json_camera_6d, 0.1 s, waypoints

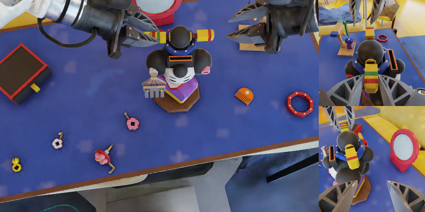R 158 -159 693, -76 2 65, 29 -88 37, 39. L -12 -142 686, 82 19 54, 1 94 -35, 17. Camera 1036, 0 -34 -94
{"right": {"position": [0.158, -0.159, 0.693], "rotation": [-0.580, -0.466, -0.668, 0.287, -0.885, 0.367], "gripper": 0.039}, "left": {"position": [-0.012, -0.142, 0.686], "rotation": [0.573, -0.290, -0.767, 0.008, 0.937, -0.348], "gripper": 0.017}}

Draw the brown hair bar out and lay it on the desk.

{"right": {"position": [0.152, -0.160, 0.689], "rotation": [-0.586, -0.417, -0.694, 0.212, -0.906, 0.366], "gripper": 0.036}, "left": {"position": [-0.012, -0.142, 0.685], "rotation": [0.573, -0.287, -0.768, 0.002, 0.937, -0.348], "gripper": 0.000}}
